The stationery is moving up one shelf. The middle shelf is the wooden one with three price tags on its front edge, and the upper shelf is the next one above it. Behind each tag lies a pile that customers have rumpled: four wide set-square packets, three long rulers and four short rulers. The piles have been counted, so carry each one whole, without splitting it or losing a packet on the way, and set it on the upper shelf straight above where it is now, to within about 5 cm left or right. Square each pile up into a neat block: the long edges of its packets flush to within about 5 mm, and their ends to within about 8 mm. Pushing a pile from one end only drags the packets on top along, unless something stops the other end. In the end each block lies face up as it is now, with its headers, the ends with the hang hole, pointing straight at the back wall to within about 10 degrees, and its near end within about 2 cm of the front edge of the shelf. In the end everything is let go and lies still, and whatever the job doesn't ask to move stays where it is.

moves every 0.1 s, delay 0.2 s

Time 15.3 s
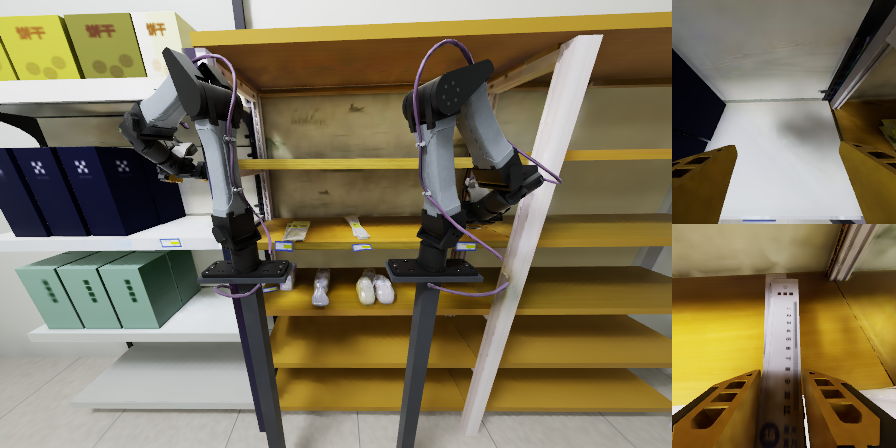C518 R606551410506559580600499493035 L375516433501557582600500499093

R502495487500513499490
R505495489501512500490
R504495488501512500490
R504495490501511500490
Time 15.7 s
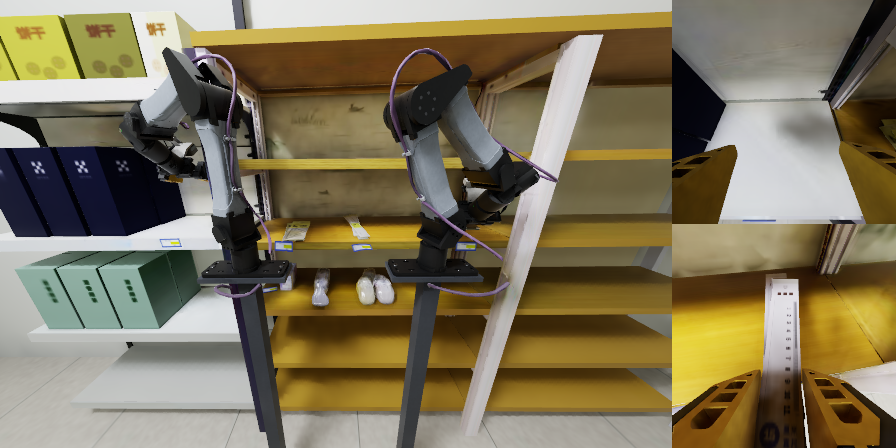C518 R604550406517560578598497481035 L375516433501557582600500499093

R505493489501512499490
R505492488501513499490
R505494490501511500490
R505496494501507500490
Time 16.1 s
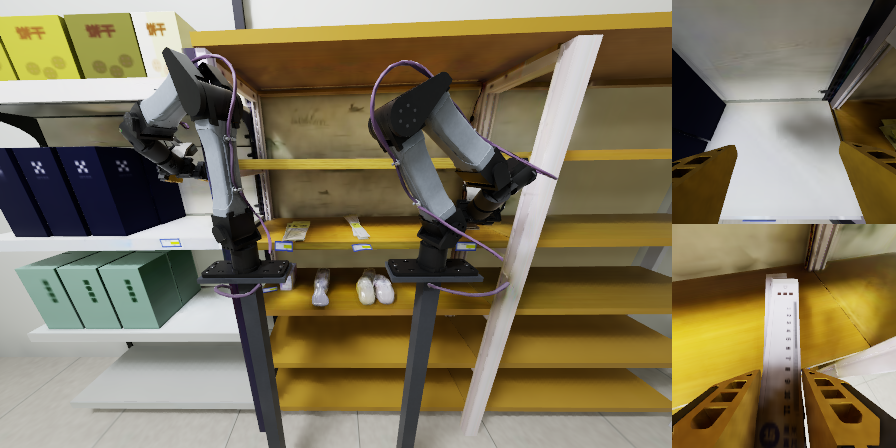C518 R604548402526560575595496470035 L375516433501557582600500499093

R505499497501504501490
R506499498501503500490
R506498498
R507497499501502498490
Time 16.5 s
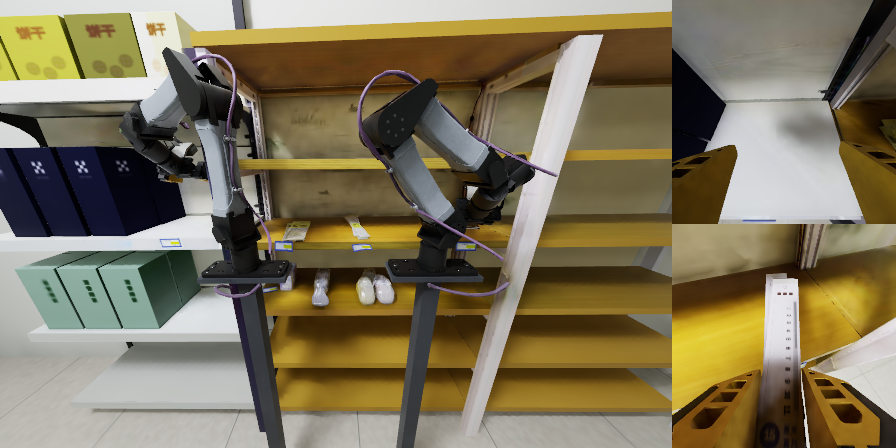C518 R603548401528561574594498467035 L375516433501557582600500499093

R506497499
R507497499502502498490
R506497499502501498490
R506496500502501498490
